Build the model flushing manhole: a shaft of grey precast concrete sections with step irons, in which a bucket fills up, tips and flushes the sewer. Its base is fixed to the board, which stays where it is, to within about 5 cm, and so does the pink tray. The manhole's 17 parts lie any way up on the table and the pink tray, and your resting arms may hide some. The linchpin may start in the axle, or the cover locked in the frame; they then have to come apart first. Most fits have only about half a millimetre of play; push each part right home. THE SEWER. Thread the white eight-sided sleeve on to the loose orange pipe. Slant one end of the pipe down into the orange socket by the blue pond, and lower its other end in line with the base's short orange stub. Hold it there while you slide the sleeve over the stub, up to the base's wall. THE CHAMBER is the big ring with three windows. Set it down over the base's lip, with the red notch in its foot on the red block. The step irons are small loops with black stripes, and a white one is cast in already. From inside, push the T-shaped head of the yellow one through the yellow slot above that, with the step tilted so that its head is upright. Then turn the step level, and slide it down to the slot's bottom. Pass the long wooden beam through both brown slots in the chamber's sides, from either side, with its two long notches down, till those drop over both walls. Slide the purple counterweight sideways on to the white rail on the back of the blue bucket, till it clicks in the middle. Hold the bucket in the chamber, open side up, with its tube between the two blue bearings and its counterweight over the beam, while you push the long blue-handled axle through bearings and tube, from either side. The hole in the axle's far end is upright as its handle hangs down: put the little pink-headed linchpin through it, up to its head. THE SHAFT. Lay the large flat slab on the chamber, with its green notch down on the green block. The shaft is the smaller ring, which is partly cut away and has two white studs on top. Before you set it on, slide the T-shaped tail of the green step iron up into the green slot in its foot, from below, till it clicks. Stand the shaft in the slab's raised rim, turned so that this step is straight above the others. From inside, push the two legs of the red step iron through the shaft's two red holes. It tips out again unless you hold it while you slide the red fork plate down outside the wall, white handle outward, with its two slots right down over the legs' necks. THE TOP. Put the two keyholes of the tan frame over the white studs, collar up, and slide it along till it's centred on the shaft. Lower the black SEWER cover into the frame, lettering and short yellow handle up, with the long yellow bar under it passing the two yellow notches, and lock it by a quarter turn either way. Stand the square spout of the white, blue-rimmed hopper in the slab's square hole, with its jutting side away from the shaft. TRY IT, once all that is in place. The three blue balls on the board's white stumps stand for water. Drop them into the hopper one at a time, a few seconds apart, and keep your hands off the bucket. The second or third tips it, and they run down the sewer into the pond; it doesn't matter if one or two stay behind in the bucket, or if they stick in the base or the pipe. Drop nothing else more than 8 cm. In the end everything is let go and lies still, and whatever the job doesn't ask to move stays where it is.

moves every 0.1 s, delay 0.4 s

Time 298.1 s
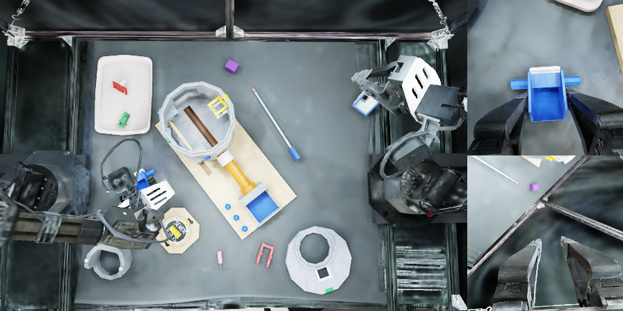C584 R555627295442571539432431525024 L443707252471582550586499551039

hold
hold
hold
hold
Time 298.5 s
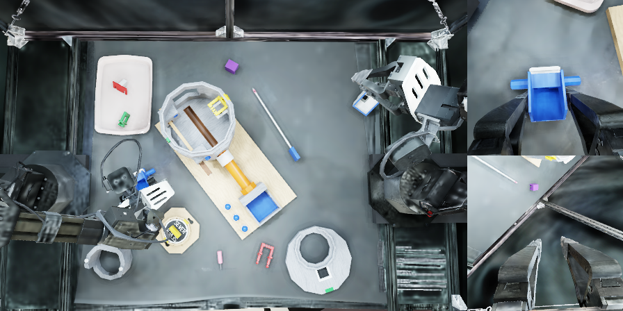C584 R555627295442571539432431525024 L443707252471582550586499552039

L501497499
L501495499
L500485500500499500490
L501476500500497499490
L502478499499483498490
L502484500498470498490
L503492502499464498490
L503498501499464499490
L503508499499476500490
